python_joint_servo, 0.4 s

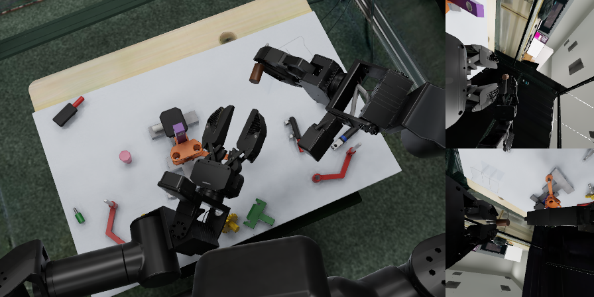R joints -74 -95 71 -149 11 19 30, 458 -192 293, 76 43 -50, 32 42 85, 10. L joints -63 39 -103 -132 65 -32 48, 386 -114 275, 73 -68 6, -61 -61 50, 44. Camera 131 40 1046, 25 -12 -96, -39 -92 1
right.servo_j([-1.285, -1.657, 1.235, -2.594, 0.199, 0.333, 0.531])
right.gripper.move(0.010)
left.servo_j([-1.097, 0.687, -1.799, -2.311, 1.134, -0.566, 0.837])
left.gripper.move(0.044)

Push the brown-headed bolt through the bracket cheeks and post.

right.gripper.move(0.000)
left.servo_j([-1.060, 0.636, -1.752, -2.305, 1.187, -0.599, 0.868])
